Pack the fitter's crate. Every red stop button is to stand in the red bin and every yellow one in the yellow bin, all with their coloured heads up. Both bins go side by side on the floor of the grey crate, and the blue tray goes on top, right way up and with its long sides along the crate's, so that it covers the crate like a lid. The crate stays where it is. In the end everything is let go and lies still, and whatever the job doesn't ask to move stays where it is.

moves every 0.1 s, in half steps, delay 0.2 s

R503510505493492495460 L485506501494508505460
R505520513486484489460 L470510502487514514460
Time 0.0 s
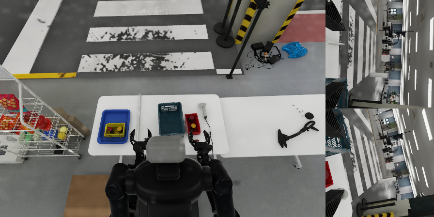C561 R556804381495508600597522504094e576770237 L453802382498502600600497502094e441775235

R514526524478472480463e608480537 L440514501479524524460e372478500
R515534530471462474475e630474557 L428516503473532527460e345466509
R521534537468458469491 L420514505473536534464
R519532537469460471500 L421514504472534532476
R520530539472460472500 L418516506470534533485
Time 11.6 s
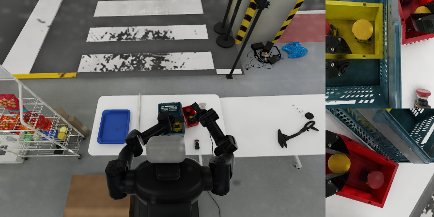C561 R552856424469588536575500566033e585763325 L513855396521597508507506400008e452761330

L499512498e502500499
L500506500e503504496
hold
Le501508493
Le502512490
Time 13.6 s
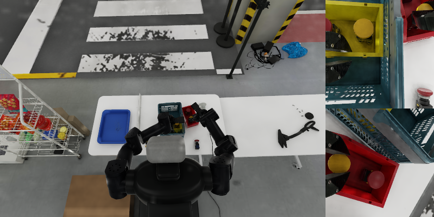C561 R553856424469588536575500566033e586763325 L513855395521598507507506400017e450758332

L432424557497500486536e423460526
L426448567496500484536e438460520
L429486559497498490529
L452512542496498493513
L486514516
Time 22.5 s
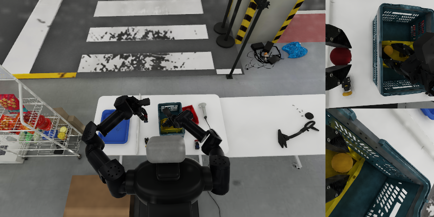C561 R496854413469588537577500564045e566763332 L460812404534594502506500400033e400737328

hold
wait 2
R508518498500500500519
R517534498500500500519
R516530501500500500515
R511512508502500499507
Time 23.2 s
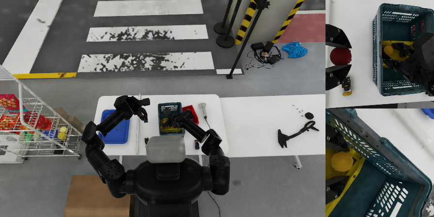C561 R497856413469587537577500564053e565763332 L460812404534594502506500400033e400737328

R501500529508500503500
R498498548513502504500
R498500562515502503500
R495500565516500505500
R496500567518500504500
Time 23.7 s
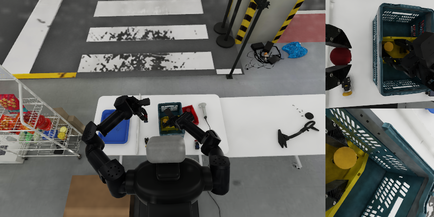C561 R498859419467584542577498564064e564763332 L460812404534594502506500400033e400737328

R501502564518502504500
R500502549511502504500
R504502534507502501500
R506498520
R505500509
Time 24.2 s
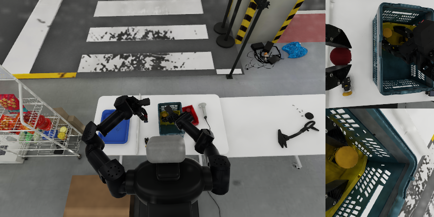C561 R496859433464577553577493563064e554761334 L460812404534594502506500400033e400737328

R503498505
R504498503
R504498503
R504498503
hold
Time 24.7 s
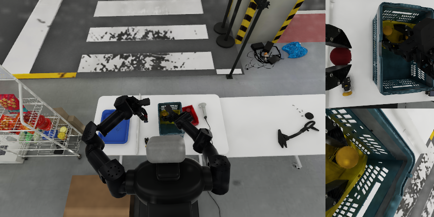C561 R497859434464576554578493563064e553761335 L460812404534594502506500400033e400737328

hold
R502476495
R504452487
R505412484499502503500
R504384482496504502500
R521370494494508501464
R534372501492512502464
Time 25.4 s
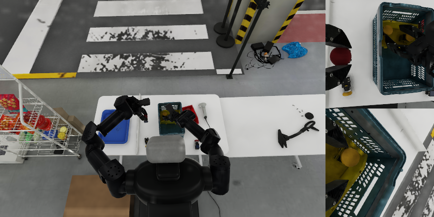C561 R500849431467578553579492561064e565761334 L460812404534594502506500400033e400737328

R567394508492514502470
R588414509491514500486
R615446509492516497495
R615464511493516499500
R623494507490516498500
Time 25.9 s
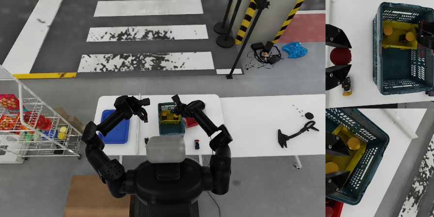C561 R516825430474583549585496552029e579756335 L460812404534594502506500400033e400737328

R622510505487516497500
R620526506487516497500
R617534510488516499500
R612552508488518499500
R606568506489518496500
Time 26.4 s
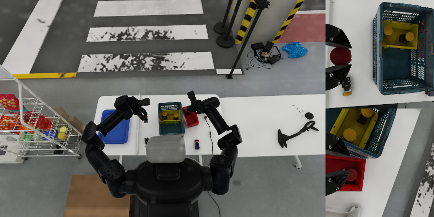C561 R546826432481588544592499540029e589751334 L460812404534594502506500400033e400737328

R568566501489512496500
R537556497492508497500
R504528500
R502510499
hold
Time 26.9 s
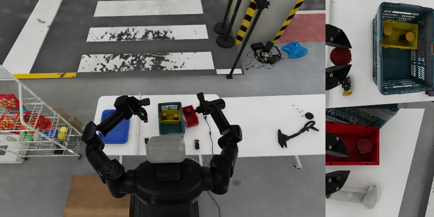C561 R564840433488591539596499530029e589749336 L460812404534594502506500400033e400737328

R496500500
R496500500
R496500500
R496500500
hold
hold
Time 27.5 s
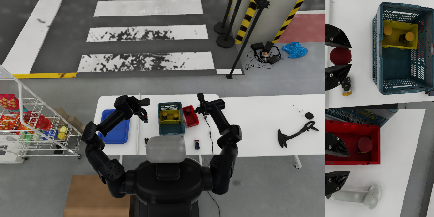C561 R564840433488591539596500529029e588750336 L460812404534594502506500400033e400737328

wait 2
R498522501
R498544501
R499556494
R504554494
R502546495
R503538496
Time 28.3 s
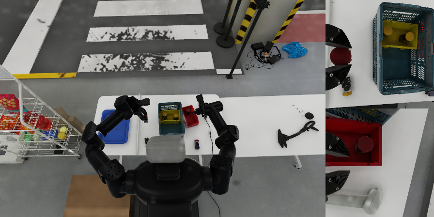C561 R564848434488591540595500530029e585751337 L460812404534594502506500400033e400737328

R503528496
R504522498
R503518501
R502514499
R502510499
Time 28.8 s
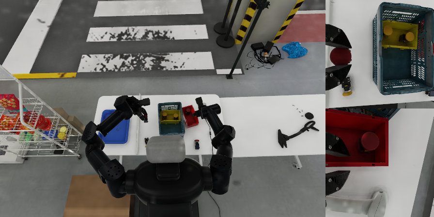C561 R564856433488591539596500530029e580753338 L460812404534594502506500400033e400737328

R502508499
R502506499500500500471
R503502501500500500471
R503500501500500500479
R500500500500500500493
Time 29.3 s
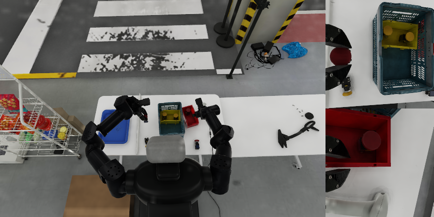C561 R564858433488591539596500530015e578753338 L460812404534594502506500400033e400737328

R500500500500500500493
R502500499500500500493
R508490498
R512480496
R524456494
R528438493
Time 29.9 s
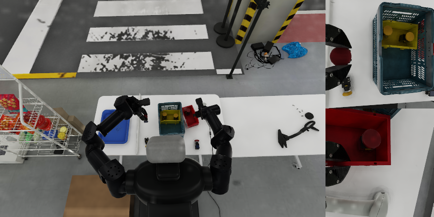C561 R565857433488591539595500530008e580752337 L460812404534594502506500400033e400737328

R532414493
R530398489
R524386490
R520382490
R504380487503498501493
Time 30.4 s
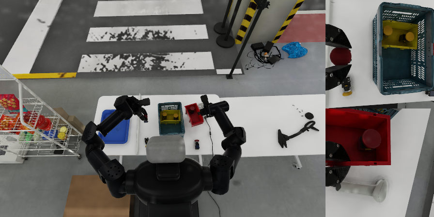C561 R572839429488592538596500530008e595749332 L460812404534594502506500400033e400737328

R497378486503494501493
R472382485503482501493
R455388482503472501493
R423414476503458501493
R409436472503450501493e519436515
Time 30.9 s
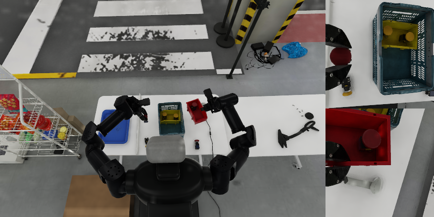C561 R570812423485592537593500537008e604741330 L460812404534594502506500400033e400737328

R396462468500446500493e508438521
R398472471501444497493
R392486472501444497493
R387492472500444500493
R389500471500444500493
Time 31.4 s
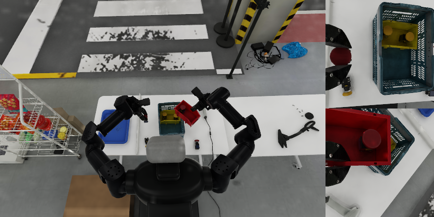C561 R546800415469591526567502574008e605729335 L460812404534594502506500400033e400737328

R394504473499444498493
R401516472499444498493
R408528477500446500493
R435544483500454500493
R456550489499460498493
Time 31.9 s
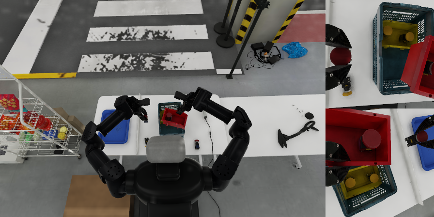C561 R518802408459591507522503597008e596724343 L460812404534594502506500400033e400737328

R483546497499472498493
R493538499500480500493
R504520503500492500493
R502508499
hold
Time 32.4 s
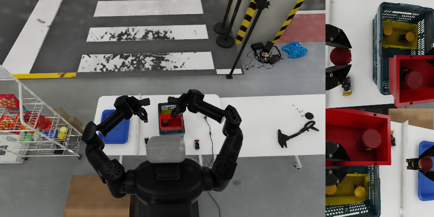C561 R510812406459591495494503600008e588727347 L460812404534594502506500400033e400737328

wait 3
R500508504
R502518508503500501493
R501536506
R501548502
R505562497
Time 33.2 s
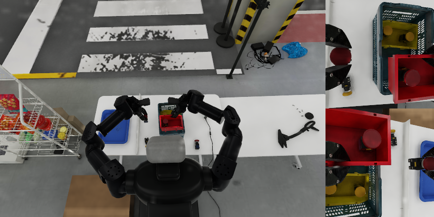C561 R510814407459591496494502600008e587728347 L460812404534594502506500400033e400737328

R511570499
R510572497
R505570497
R500572496
R500576496
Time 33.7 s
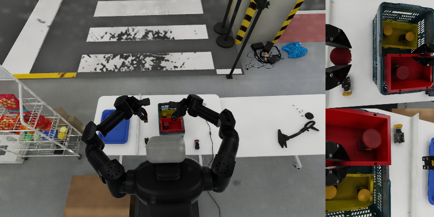C561 R511829407459591496494501600008e583735346 L460812404534594502506500400033e400737328

R502554495
R504550494
R502550499
R503554496
R504532498
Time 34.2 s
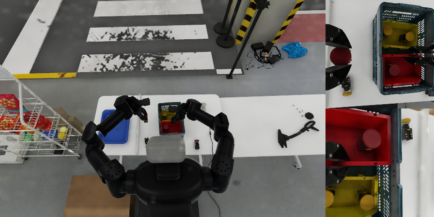C561 R511843407459591496494501600008e577742345 L460812404534594502506500400033e400737328

R503526501
R501524502
R501526497
R502522499
R500520500
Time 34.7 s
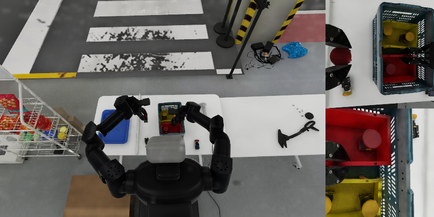C561 R511851406459591496494502600008e572746344 L460812404534594502506500400033e400737328

R500512500
R502512499
R502514499
R502518499
R502514499
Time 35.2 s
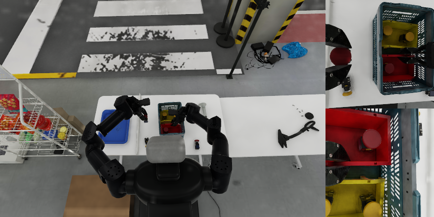C561 R511855407459591496494502600008e569748343 L460812404534594502506500400033e400737328

R504506498
R501502497
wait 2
R502500499500498500514
R502500499500498500511
R502500499500500500509
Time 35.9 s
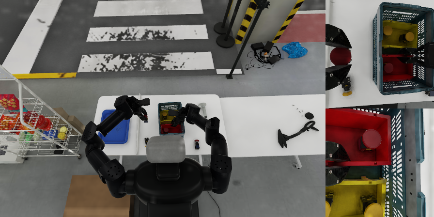C561 R511857406459591496494502600008e567749343 L460812404534594502506500400033e400737328

hold
R501476502
R501452502
R497410504500500500500
R494382501500502500500
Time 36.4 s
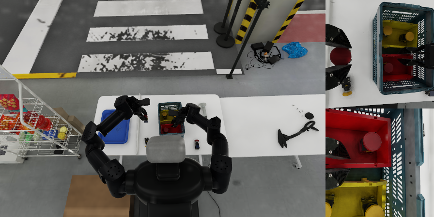C561 R511855406460591496494502600017e570748343 L460812404534594502506500400033e400737328

R504370491499528498534 L516490496
R515376481498556496534 L535478494
R535394455495564496527 L577470488
R546408441495562496512 L605470482
R565438429495564494500e552558440 L621482479
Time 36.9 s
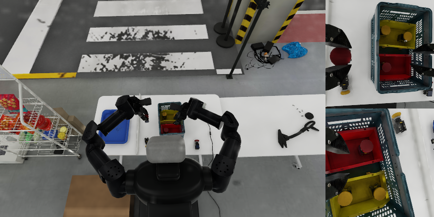C561 R516829403464593505523504597044e588738342 L464810403534594502507499400033e402737330

R569458424494566496500e533590427 L619496478
R575484417493568499500 L616516477
R595496413494576496500e566550406 L615528475
R616516401491588491500e593526383 L604550476
R637532390489600488500e609510362 L595564479
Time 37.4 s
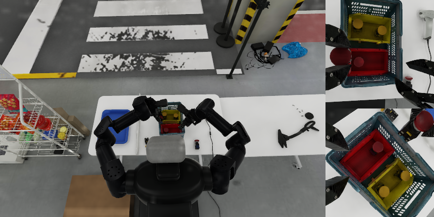C561 R529819389473595518567505575051e600747329 L493808399535594503506500400033e416740337

R647556378483608484500e604506351 L573588481
R644578373478606484500e586500355 L559602483
R605596388483572488500e552500391 L529592487
R563596421491542496500 L511570490
R543604451496520500500 L499536498
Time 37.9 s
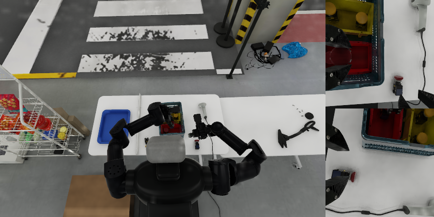C561 R554829370496597523599501512051e617750305 L513825395535594502506500400033e432749338

R534614465497506499500 L500514496
R520594478 L504502498
R505570484
R499534498
R501512497
